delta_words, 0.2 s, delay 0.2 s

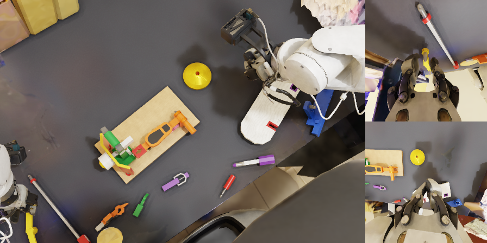R 148 825 361, -35 87 36, 72 0 70, 0. L -368 954 46, 3 97 -26, 99 0 11, 25. Camera 1001, 0 96 27, 100 0 0

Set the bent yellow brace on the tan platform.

R right 0 L right 1 down 14 near 3 tipaway 0
